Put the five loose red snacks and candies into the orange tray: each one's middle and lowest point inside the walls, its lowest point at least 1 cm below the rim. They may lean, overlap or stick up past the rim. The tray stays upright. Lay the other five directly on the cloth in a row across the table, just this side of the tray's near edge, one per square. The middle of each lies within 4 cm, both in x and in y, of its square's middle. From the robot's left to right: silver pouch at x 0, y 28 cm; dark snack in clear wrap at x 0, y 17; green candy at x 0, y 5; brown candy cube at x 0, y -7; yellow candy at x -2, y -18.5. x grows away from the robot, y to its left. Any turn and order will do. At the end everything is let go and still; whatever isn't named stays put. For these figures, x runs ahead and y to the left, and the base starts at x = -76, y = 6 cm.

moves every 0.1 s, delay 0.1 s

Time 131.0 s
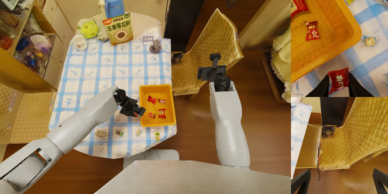C569 R589676364510561579599485499089e578648213 L490710306536591477451497413026e408631235 E500569

L559495529501508499490
L557499528501509499490
L548513526501508499490
L540526525500508499490
L525537515500508500490
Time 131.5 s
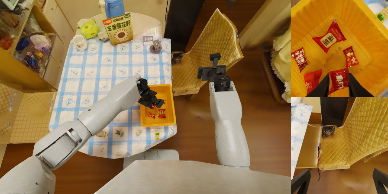C569 R590676364510561579599485499089e578648213 L514712318533590473438499421026e428636251 E500569

L515538508500508500490
L506530503500506500490
L501524501500503501490
L500514502
L501508503
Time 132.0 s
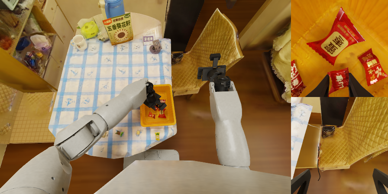C569 R590676364510561579599485499089e578648213 L518729319530590469431498428026e442637257 E500569

L503501504
L503498503
L502497502
L501498501
L501498501
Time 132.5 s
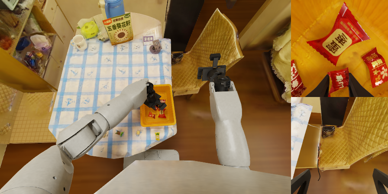C569 R590676364510561579599485499089e578648213 L519730320530590469430499428026e443637257 E500569

L501498501
L500498501
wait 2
L501499500500500500516
L500499500500500500516
L500486500501500501514
L499474500
L493457500506500506500
L484449499510500511500
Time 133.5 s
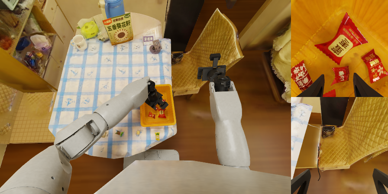C569 R590676364510561579599485499089e578648213 L520721321527592473430499428040e438635257 E500569

L469451497512500513500
L459458494511500512500
L452474494511499513500
L450486495511499514500
L461496493508499511500
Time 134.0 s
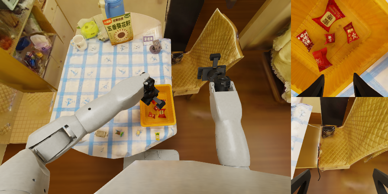C569 R589676364510561579599485499089e578648213 L506702322509599493430501429040e422631254 E500569

L472500491504500506500
L484501494502499503500e486492498
L493500495e492494501
L497500497
L498498502
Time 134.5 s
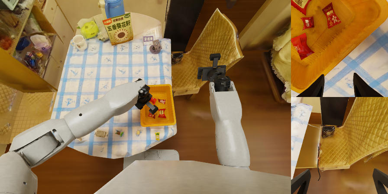C569 R589676364510561579599485499089e578648213 L496703318500600498430499429040e413628252 E500569

L498498502
L498499500
hold
hold
hold
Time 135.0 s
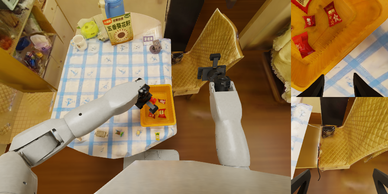C569 R589676364510561579599485499089e578648213 L496702319500600499430499428040e413628252 E500569

hold
hold
hold
hold
hold
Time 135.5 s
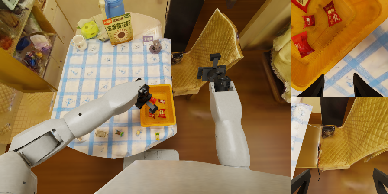C569 R589676364510561579599485499089e578648213 L496702319499600499430499428040e413628252 E500569

hold
hold
hold
hold
hold
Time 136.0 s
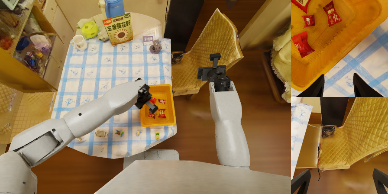C569 R589676364510561579599485499089e578648213 L496702319499600499430499428040e413628252 E500569

done
